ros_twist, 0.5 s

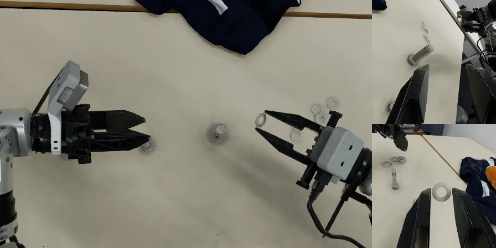R 309 -97 139, 49 86 -15, 87 -47 14, 18. L 309 73 124, 4 -98 -22, -63 -19 75, 35. Camera 241 10 683, 13 0 -99, -3 -100 0

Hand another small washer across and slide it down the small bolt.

right_twist: {linear: {x: -0.013, y: 0.104, z: 0.030}, angular: {x: 0.38, y: -0.44, z: 0.28}}
right_gripper: {position: 0.000}
left_twist: {linear: {x: 0.016, y: -0.057, z: 0.037}, angular: {x: -0.61, y: 0.40, z: 0.05}}
left_gripper: {position: 0.035}
